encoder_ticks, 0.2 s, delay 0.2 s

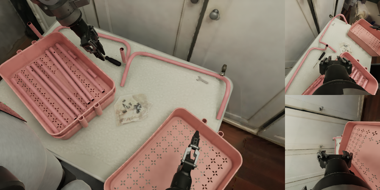R joints -110 17 4 120 146 31 -33, 345 -287 176, 93 18 -31, -30 -9 -95, 92. L joints -23 -32 88 -103 -81 41 12, 447 150 160, 14 -40 -91, -80 -58 14, 30. Camera 103 -266 833, 38 26 -89, 57 -82 0
796,2238,2089,3417,3705,2396,1668,92,1781,1686,3053,881,1126,2516,2184,30

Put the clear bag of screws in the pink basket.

972,2324,2001,3526,3531,2436,2054,93,1787,1489,3104,960,863,2515,2019,30
